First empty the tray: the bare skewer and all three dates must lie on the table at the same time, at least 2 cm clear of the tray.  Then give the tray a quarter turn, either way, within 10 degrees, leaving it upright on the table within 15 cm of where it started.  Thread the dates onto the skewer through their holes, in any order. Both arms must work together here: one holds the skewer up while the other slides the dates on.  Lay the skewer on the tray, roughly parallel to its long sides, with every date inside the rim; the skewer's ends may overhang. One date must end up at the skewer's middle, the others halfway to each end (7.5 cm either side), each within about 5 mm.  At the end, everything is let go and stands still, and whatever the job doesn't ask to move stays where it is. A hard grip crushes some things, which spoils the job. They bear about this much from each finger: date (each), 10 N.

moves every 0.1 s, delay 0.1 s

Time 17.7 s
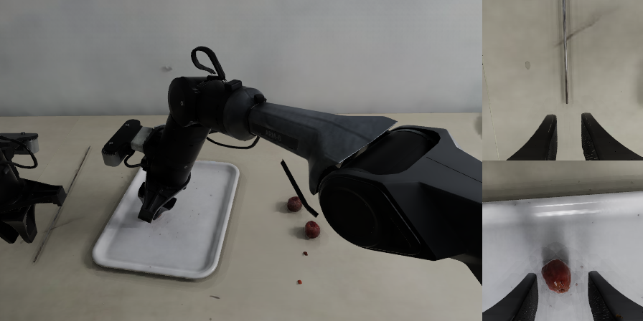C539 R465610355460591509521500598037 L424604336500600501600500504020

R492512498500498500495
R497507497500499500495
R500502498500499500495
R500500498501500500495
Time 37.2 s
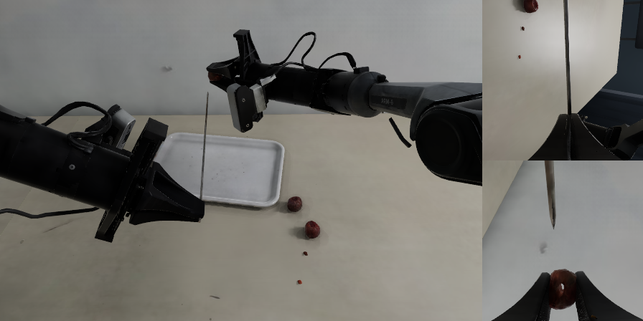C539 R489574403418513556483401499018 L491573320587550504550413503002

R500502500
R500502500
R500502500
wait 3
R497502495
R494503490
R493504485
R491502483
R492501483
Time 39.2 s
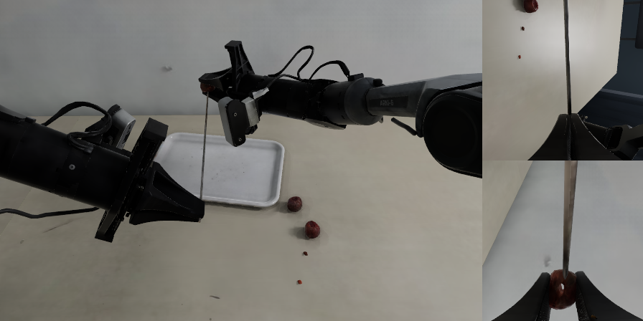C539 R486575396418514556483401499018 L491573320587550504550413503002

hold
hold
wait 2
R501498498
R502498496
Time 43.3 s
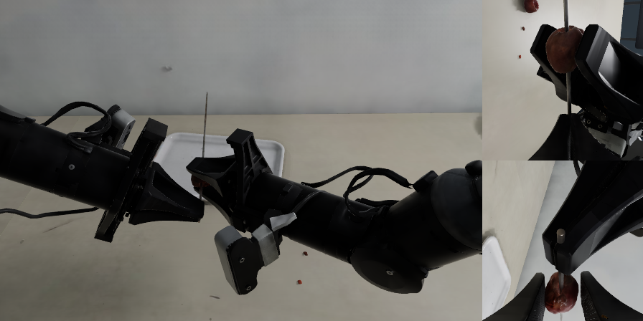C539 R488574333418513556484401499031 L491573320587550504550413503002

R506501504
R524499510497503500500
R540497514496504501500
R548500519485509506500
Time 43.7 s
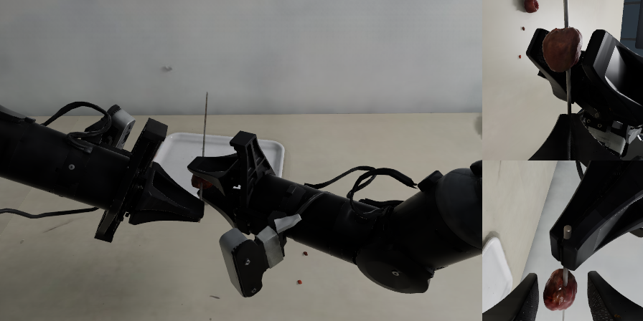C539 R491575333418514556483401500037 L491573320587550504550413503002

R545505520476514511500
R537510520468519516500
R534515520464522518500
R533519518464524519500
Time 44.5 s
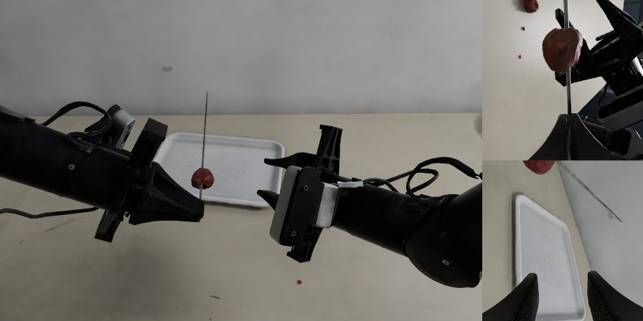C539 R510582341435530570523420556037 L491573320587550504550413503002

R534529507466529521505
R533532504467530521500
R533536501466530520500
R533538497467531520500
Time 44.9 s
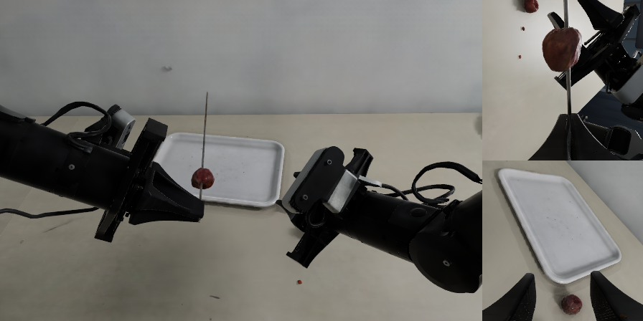C539 R520591343450545574561457567041 L491573320587550504550413503002

R533540494468532519500
R530534493473529516500
R526529493477525513500
R518519496486516508500
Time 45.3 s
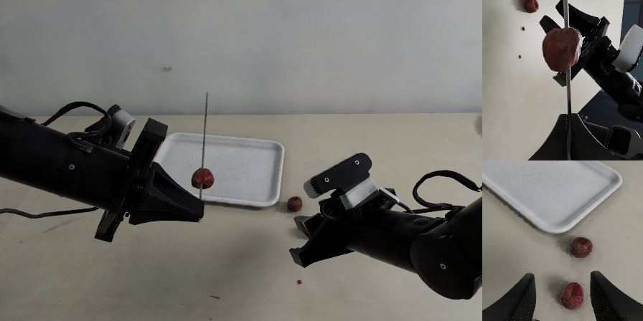C539 R528601341462559572585491552041 L491573320587550504550413503002

R512512498492509504500
R508507500496504501500
R507505500497503499500
R507505500498502499500
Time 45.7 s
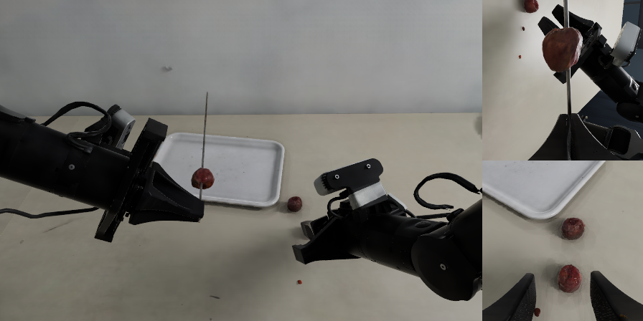C539 R530604340465562570590500544041 L491573320587550504550413503002

R506505500498502499500
R505504500
R503503500
R502502500
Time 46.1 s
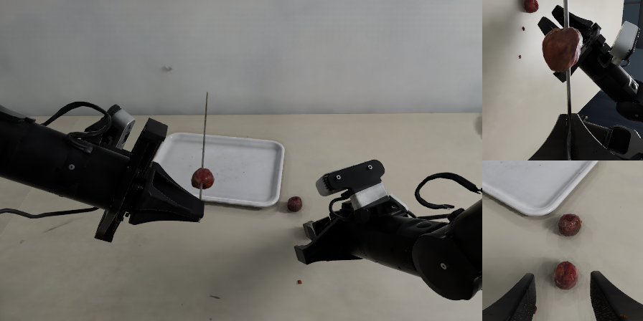C539 R531605340466563570590500543041 L491573320587550504550413503002

hold
hold
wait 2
R497507508500500500495
R494515515500500500495
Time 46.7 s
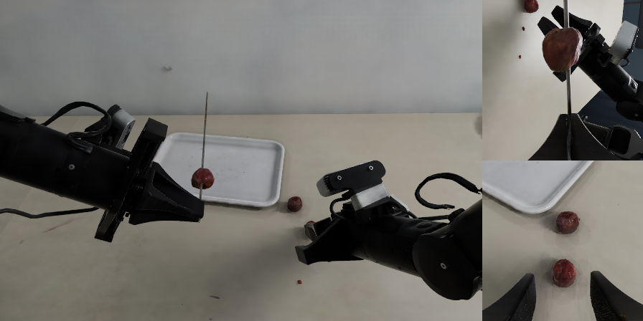C539 R532606340467564569591501542040 L491573320587550504550413503002

R492516521501500500495
R490511525503500501500
R491506522504500502495
R492504517504500502495
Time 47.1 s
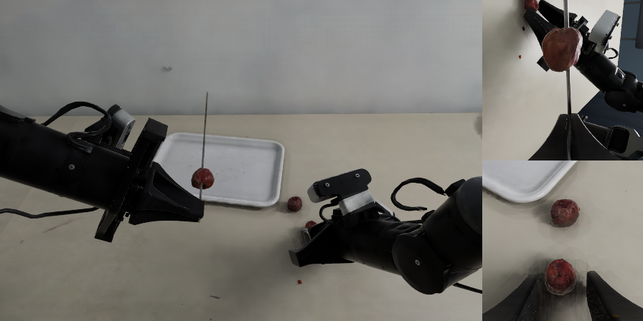C539 R531613344469567568591500542035 L491573320587550504550413503002

R495500509504500502495
R497496504503500502495
R497494502503499501495
R497494502503499501495
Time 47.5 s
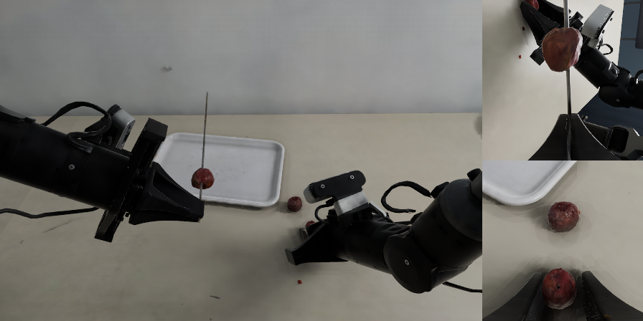C539 R530615346469566568591500541028 L491573320587550504550413503002

R497495502503499501495
R497495502502500501495
R497495502502500501495
R498495501502499501495
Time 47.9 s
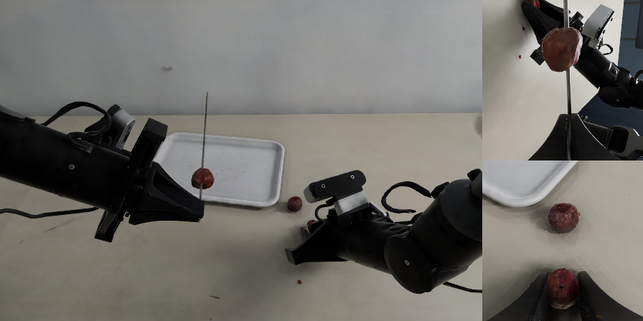C539 R530615346468565569591501541021 L491573320587550504550413503002

R498495502502499501495
R498496501502499501495
R498497501501499500495
R498498500501499500495
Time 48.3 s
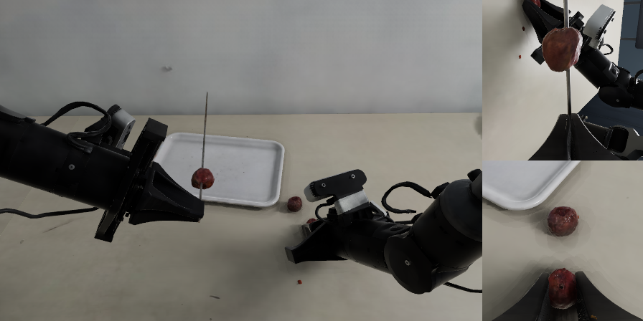C539 R530614347468564570591501541018 L491573320587550504550413503002

R499498500500500500495
R499498500500500500509
R498481505502499500500
R496464508503497499500
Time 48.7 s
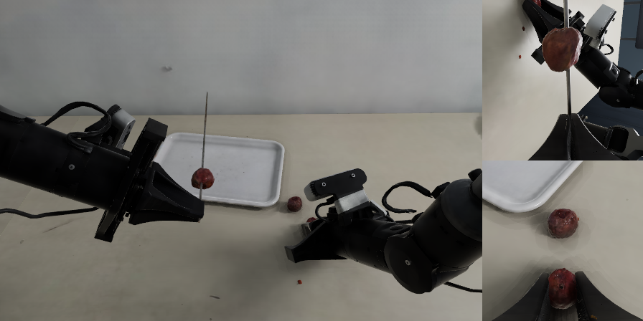C539 R530613347468564570591501541018 L491573320587550504550413503002

R486457529510491496500
R476458549517485493500
R472461563524480490500
R472465567526479487500
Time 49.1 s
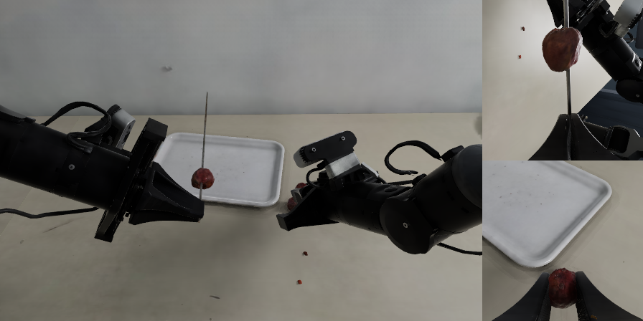C539 R524600357462555574586492551018 L491573320587550504550413503002

R473468567529478484500
R473466567532477482500
R474466563534477481500
R474467558535477479500
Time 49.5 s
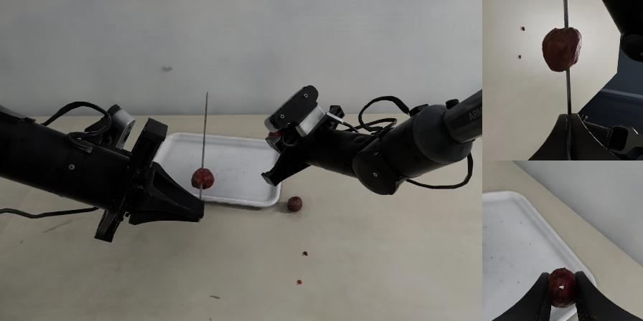C539 R516590376451540577570465562018 L491573320587550504550413503002

R474470549535478478500
R474473543535478477500
R474478535535479477500
R475482530535480476500
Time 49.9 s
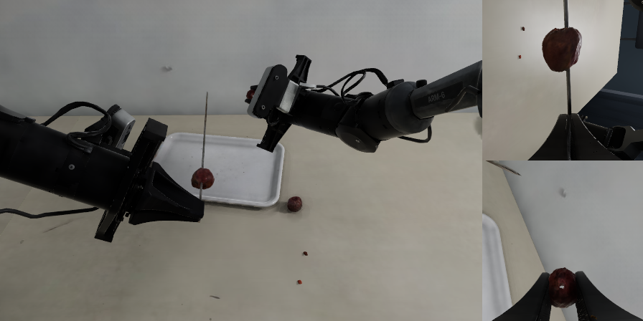C539 R506579396436522573536423554018 L491573320587550504550413503002

R476487524535481476500
R477490520534482475500
R475494512532484476500
R474497506531486477500
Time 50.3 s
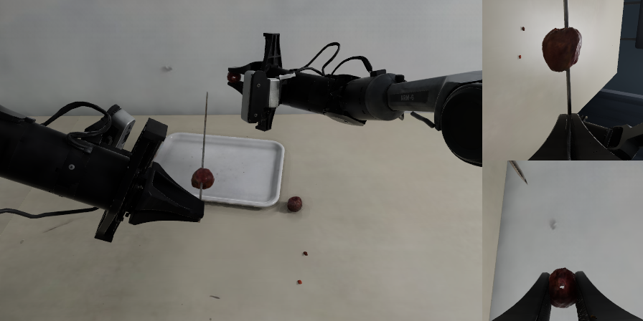C539 R497575403424514564502403523018 L491573320587550504550413503002

R472500494521491485500
R470501484511495492500
R476501485504498497500
R486500492
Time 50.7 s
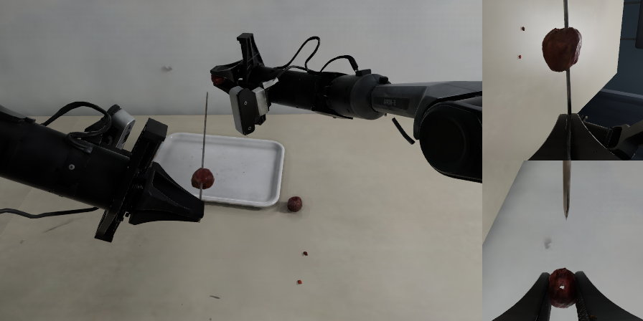C539 R489576402419514557483401500018 L491573320587550504550413503002

R497496500
R503495505
R504495505
R504496505
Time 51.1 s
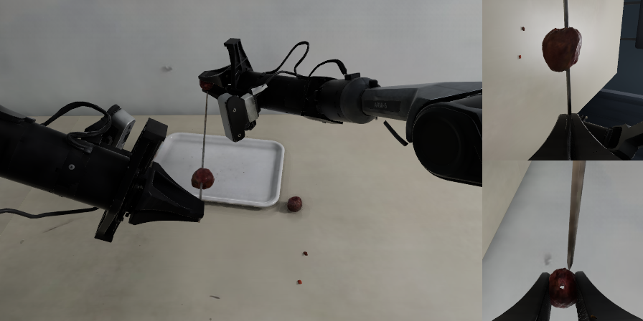C539 R486576399418514556483402499018 L491573320587550504550413503002

R503496504
R502498503
R501499502
hold
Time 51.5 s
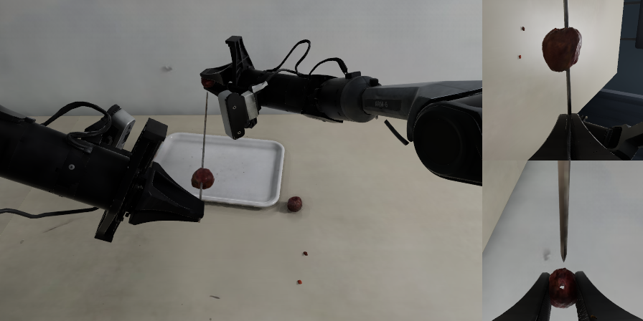C539 R486575400419514557483401500018 L491573320587550504550413503002

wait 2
R500499493500499501500
R499499486
R498500480500497500500
R496500477501496500500
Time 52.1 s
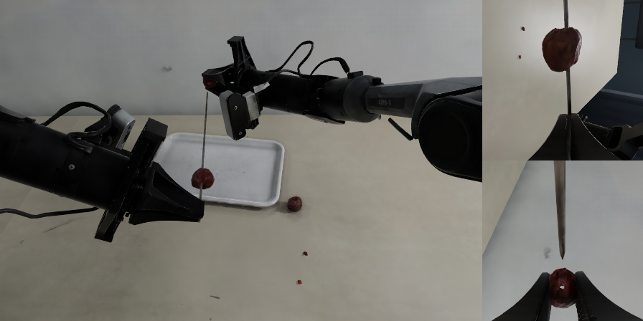C539 R487575399420514558483401501018 L491573320587550504550413503002

R495500482500496501500
R495500488501497501500
R494500492
R494500493
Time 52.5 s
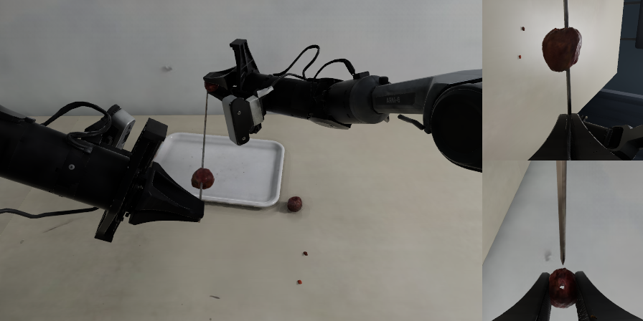C539 R488575395420514558483401500018 L491573320587550504550413503002

R494500493
R494500493
R494500494
R496500496
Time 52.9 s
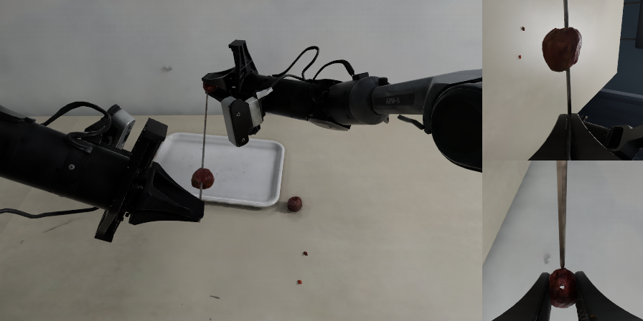C539 R487575394419513557483401500018 L491573320587550504550413503002

R499500498
hold
hold
hold
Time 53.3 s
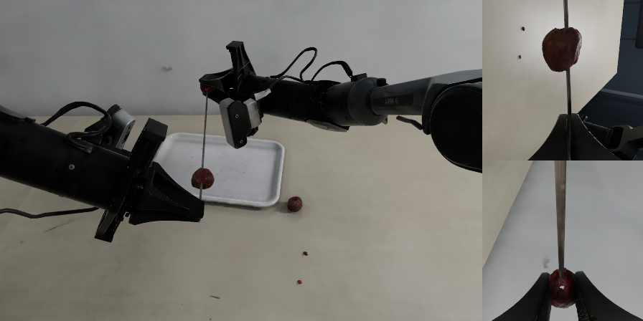C539 R487575393418513556484401499018 L491573320587550504550413503002

hold
R501500499
R501500497
R501500494
R501500493
R500500489
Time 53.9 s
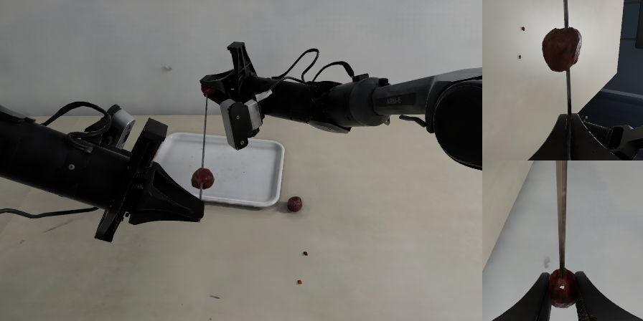C539 R487575392418513556484401500018 L491573320587550504550413503002

R499500486
R498500474
R498500465
R498500457
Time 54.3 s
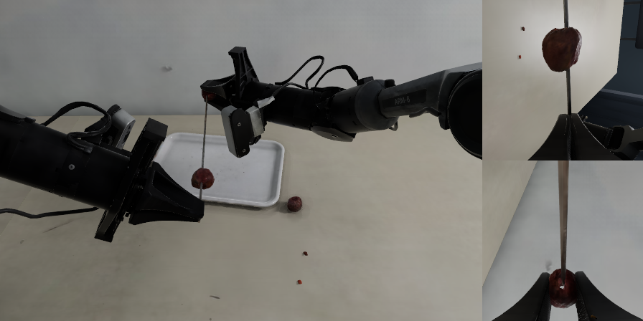C539 R488575386418514556483401500018 L491573320587550504550413503002

R499500455
R500500455
R501500455
R501500455
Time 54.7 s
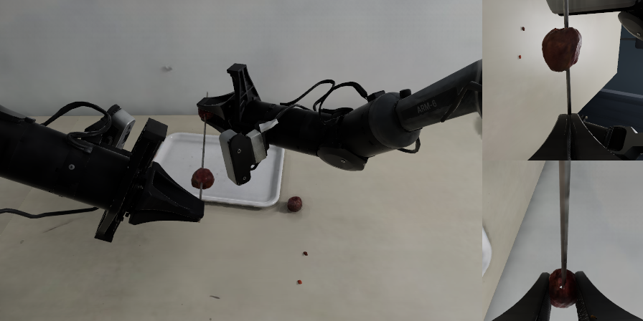C539 R488575371418514556483401500018 L491573320587550504550413503002

R501500454
R501500457
R501500461
R501500476
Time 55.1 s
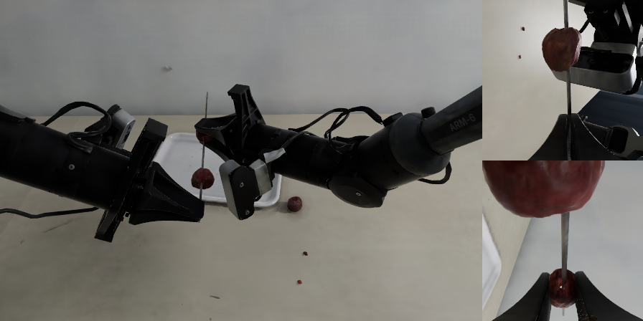C539 R488575356418514556483401500018 L491573320587550504550413503002

R500500489
R499500497
hold
R499501498
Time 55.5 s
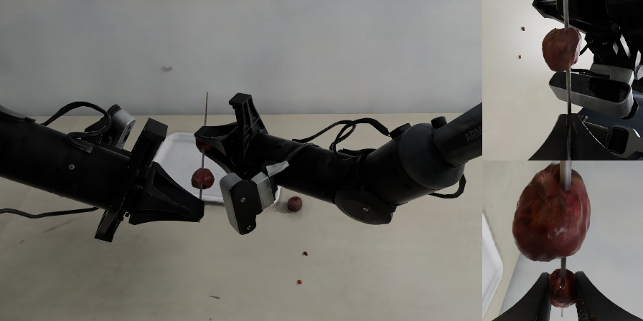C539 R489574352418513556483401499018 L491573320587550504550413503002

R499501498
R500501499499500500520
R500500499499500500520
R501500500499500500511
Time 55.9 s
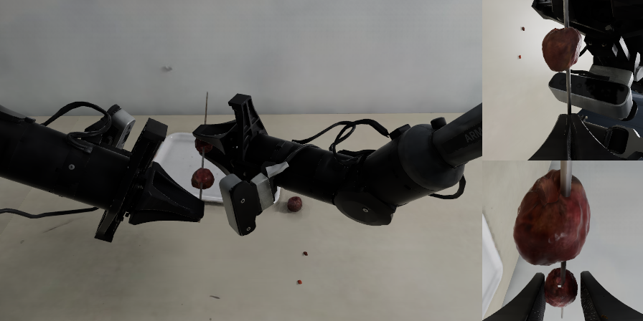C539 R488574352418513556484401499031 L491573320587550504550413503002

R503501500
R520499505497502501500
R538497511496503501500
R545500517485509507500
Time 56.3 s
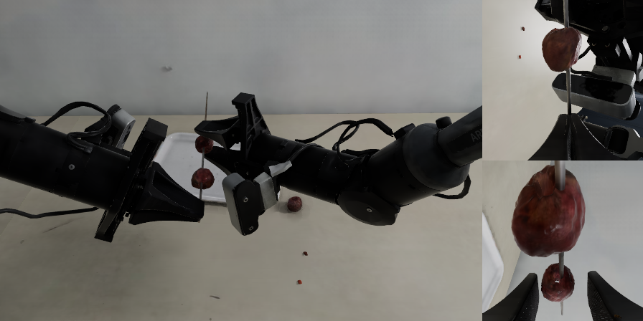C539 R491574352419513557484401500037 L491573320587550504550413503002

R542505519476514512500
R533511517468519517500
R530517517465522518500
R529521515464524519500
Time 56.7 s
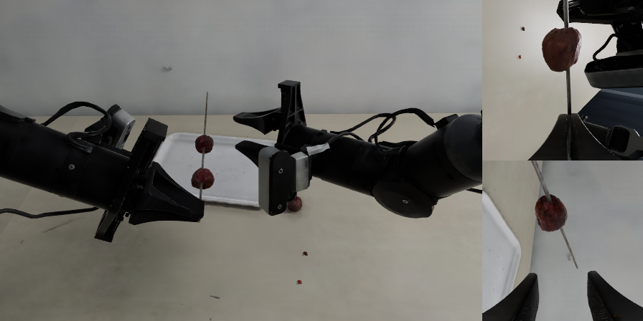C539 R503574357425517564499403525037 L491573320587550504550413503002

R528523513464524520500
R527527509464525521500
R526529506464525521500
R525532502465525521505
